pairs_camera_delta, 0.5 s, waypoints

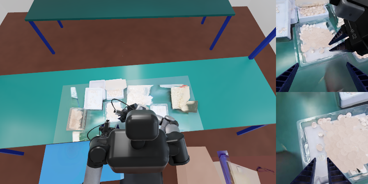R -183 235 1413, -69 28 67, 10 -88 47, 26. L -227 275 1307, 11 -47 88, 99 11 -6, 103. Camera 1390, -1 -47 -88

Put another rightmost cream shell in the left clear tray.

R: position x=+110 y=-47 z=-42 rotation rx=-0.6 ry=+6.9 rz=-2.1 grip=+1
